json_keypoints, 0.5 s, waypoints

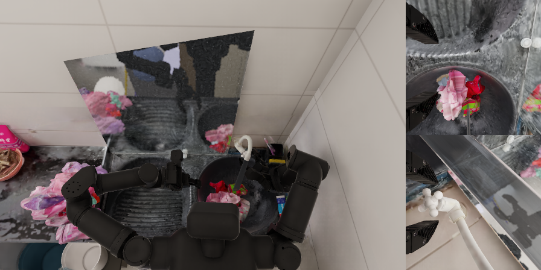R 519 -210 79, 87 39 -31, 48 -51 71, 64. L 330 83 94, 14 -29 -94, -1 -96 29, 83. Camera -102 47 1264, 53 -2 -85, -1 -100 2
{"right": {"points": [414.8, -256.8, 116.4, 498.3, -188.3, 49.2, 539.2, -231.4, 109.1]}, "left": {"points": [312.2, 118.2, 207.4, 328.9, 33.6, 109.2, 330.2, 132.3, 78.8]}}

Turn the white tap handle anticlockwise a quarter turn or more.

{"right": {"points": [414.8, -256.9, 116.2, 511.4, -202.2, 68.0, 526.2, -217.8, 89.7]}, "left": {"points": [312.3, 118.1, 207.3, 328.9, 33.6, 109.0, 330.2, 132.2, 78.7]}}
